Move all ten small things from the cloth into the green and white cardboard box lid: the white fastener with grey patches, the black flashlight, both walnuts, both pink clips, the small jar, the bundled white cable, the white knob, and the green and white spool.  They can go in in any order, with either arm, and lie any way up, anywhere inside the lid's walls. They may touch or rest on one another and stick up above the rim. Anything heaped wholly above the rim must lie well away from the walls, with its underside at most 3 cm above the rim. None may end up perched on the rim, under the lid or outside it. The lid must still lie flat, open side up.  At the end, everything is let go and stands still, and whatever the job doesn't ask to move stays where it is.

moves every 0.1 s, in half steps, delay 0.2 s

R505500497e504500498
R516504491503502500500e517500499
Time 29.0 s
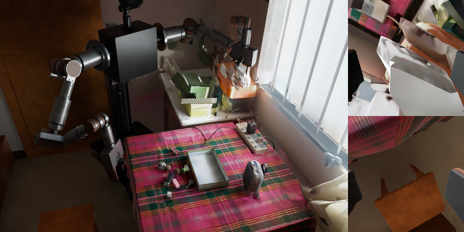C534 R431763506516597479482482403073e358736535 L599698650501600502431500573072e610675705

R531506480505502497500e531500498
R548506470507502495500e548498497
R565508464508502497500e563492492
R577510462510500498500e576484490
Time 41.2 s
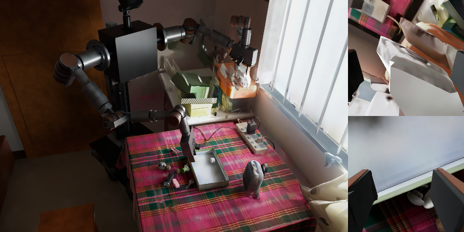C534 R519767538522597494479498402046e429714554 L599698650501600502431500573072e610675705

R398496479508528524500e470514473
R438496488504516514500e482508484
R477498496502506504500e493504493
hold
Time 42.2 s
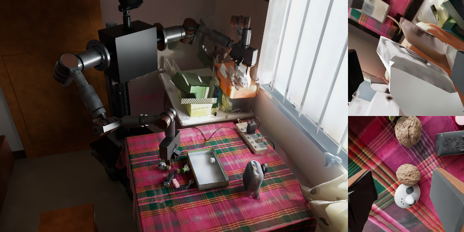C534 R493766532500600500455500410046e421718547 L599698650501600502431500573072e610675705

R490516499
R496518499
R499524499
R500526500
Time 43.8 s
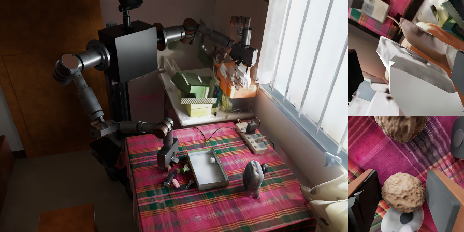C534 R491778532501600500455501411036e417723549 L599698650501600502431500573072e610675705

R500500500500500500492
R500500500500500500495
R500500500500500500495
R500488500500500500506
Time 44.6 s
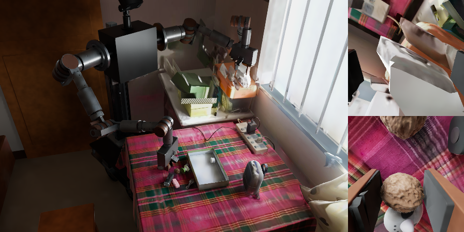C534 R491776532500600500456500410033e418722549 L599698650501600502431500573072e610675705

R501470499
R500470500
R500474500
R510478498500512500500
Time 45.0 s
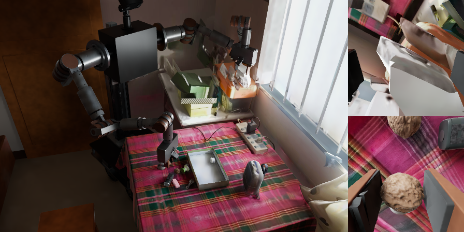C534 R491770532500600500456500410033e419720548 L599698650501600502431500573072e610675705

R517478496500524500500
R511486499500516500500
R504496501
hold
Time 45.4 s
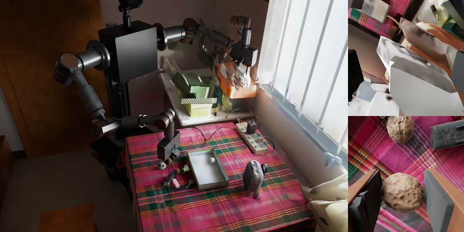C534 R493765531500600500447500415033e421718548 L599698650501600502431500573072e610675705

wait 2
R508500497499500499500e503498500
R531504493497500492500e507494504
R557506487495502485500e515490508
R577506483490502481500e521486513
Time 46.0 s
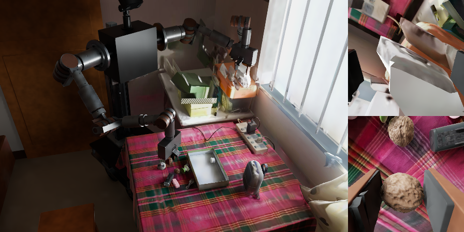C534 R494766531502600499446500416033e422717548 L599698650501600502431500573072e610675705

R594504482489502477500e525482514
R601502483489500474500e526480516
R602498481487500472500e527480518
R600494484489500474500e527480518
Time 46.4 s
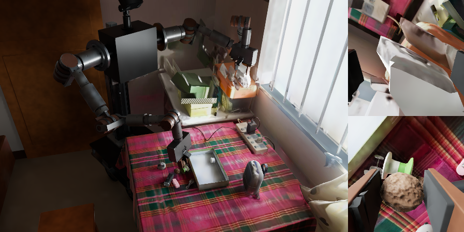C534 R512767527518598492445503417033e426714550 L599698650501600502431500573072e610675705

R589490488489500477500e525478517
R575488492489500479500e521482513
R555490495492500485500e515488510
R533494500497500492500e509492508
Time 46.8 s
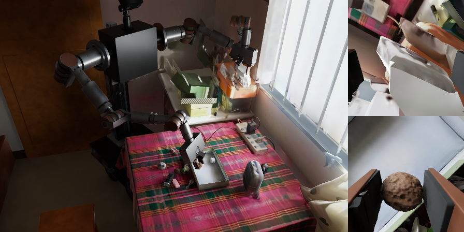C534 R533766523536592483446506416033e431711554 L599698650501600502431500573072e610675705

R513496501e503496503
hold
hold
hold
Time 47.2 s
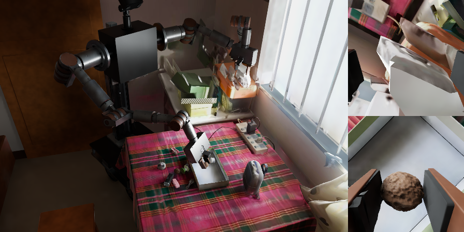C534 R539765523541589481446507416033e434709555 L599698650501600502431500573072e610675705

hold
R506512500
R511522499
R513522501
R507522501
R501526501
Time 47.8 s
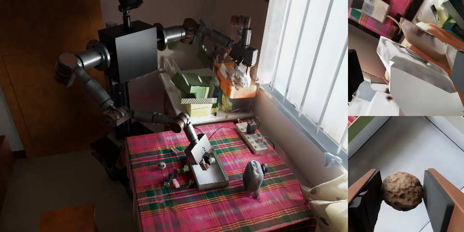C534 R540768522541589481446507416033e434708556 L599698650501600502431500573072e610675705

R500528503
R500528503
R500530503
R501520501
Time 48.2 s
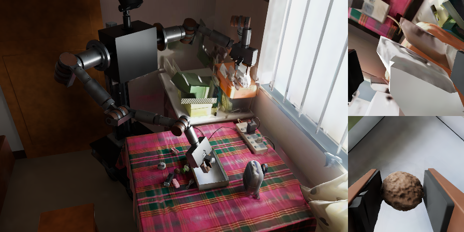C534 R541772522542589480446507416033e435707557 L599698650501600502431500573072e610675705

R501510501
R501506501
R499504501500500500514
R499500501500500500509
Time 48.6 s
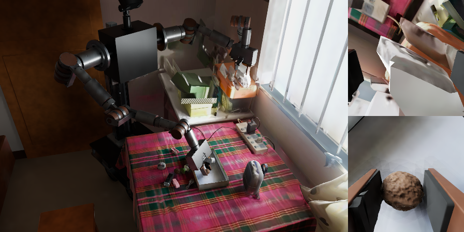C534 R541777523541589481446507416033e436707558 L599698650501600502431500573072e610675705

hold
hold
hold
hold
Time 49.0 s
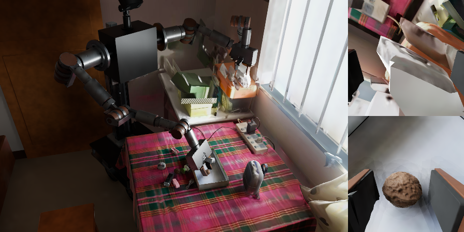C534 R541776523542589480446507416043e436707558 L599698650501600502431500573072e610675705

hold
R500488497
R500476497
R500472497
R499472499
R499472499
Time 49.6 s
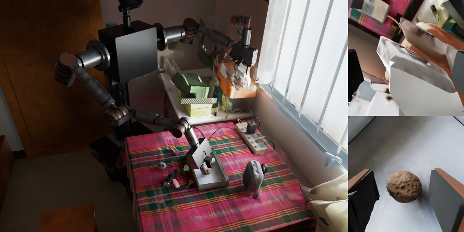C534 R541774523541589481446507416043e436707558 L599698650501600502431500573072e610675705

R500472497
R500472497
R501480499
R493486493499516499495
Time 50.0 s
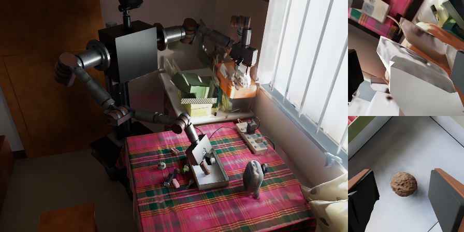C534 R541768523541589481446507416043e435707557 L599698650501600502431500573072e610675705

R482486490500532500495
R490490493500518500493
R499498499500502500494
hold
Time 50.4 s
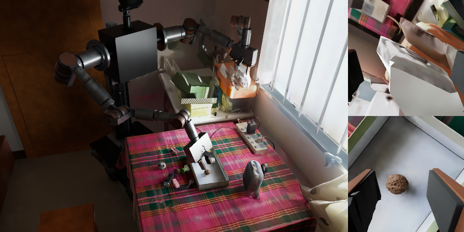C534 R539764520539589475435507424039e435707556 L599698650501600502431500573072e610675705

hold
hold
R479504487504508504500e495500490
R428514454515528516500e487494470
R374516425526546525500e477486445
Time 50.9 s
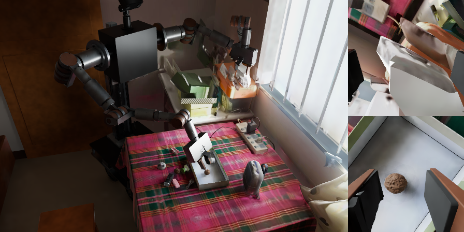C534 R538764521538589475434507425036e435707555 L599698650501600502431500573072e610675705

R349506416530556529500e469482432
R360496431526552528500e471478439
R408488458517534517500e481484459
R465492482507514507500e492494482
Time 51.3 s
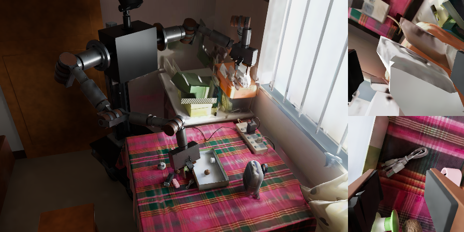C534 R512767508512598485412504452036e431705547 L599698650501600502431500573072e610675705

R494500495
hold
hold
hold
